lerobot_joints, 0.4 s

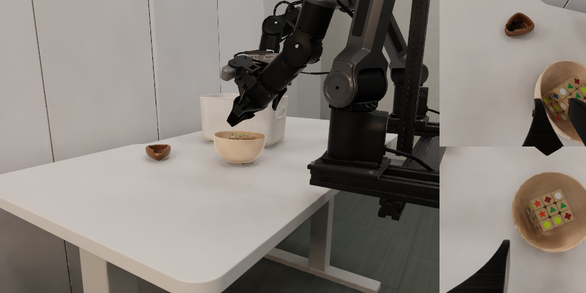R joints 40 124 -93 30 52 -78, 297 89 147, -10 47 -87, 97 22 1, 79. L joints -28 84 -10 -17 -28 -8, 278 230 130, 74 -13 -65, 3 -97 23, 28. Camera -158 921 247, 56 -80 -22, -82 -57 -1
{"right_j1.pos": 40.2, "right_j2.pos": 124.2, "right_j3.pos": -93.5, "right_j4.pos": 30.4, "right_j5.pos": 52.4, "right_j6.pos": -77.6, "right_grip.pos": 79, "left_j1.pos": -28.3, "left_j2.pos": 84.1, "left_j3.pos": -10.3, "left_j4.pos": -17.2, "left_j5.pos": -27.6, "left_j6.pos": -8.0, "left_grip.pos": 28}

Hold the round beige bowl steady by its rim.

{"right_j1.pos": 40.4, "right_j2.pos": 127.0, "right_j3.pos": -97.6, "right_j4.pos": 30.2, "right_j5.pos": 54.9, "right_j6.pos": -79.2, "right_grip.pos": 78, "left_j1.pos": -29.7, "left_j2.pos": 86.6, "left_j3.pos": -11.2, "left_j4.pos": -19.8, "left_j5.pos": -30.2, "left_j6.pos": -7.6, "left_grip.pos": 27}
